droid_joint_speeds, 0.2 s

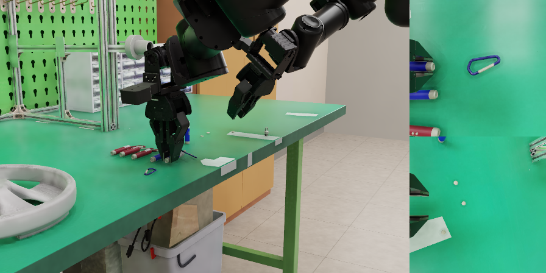R joints -59 -34 103 -108 -113 -16 -75, 449 -78 72, 57 -9 -82, -21 -98 -4, 26. L joints -41 39 -68 -91 160 -47 70, 456 219 17, 0 -4 -100, 100 0 0, 13. Camera -173 1087 297, 51 -83 -22, -85 -53 0

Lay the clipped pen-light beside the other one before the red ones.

[-0.02, 0.01, -0.09, 0.09, -0.23, 0.07, -0.02, 0.76, 0.01, 0.01, 0.01, 0.02, 0.01, 0.03, -0.01, 0.90]
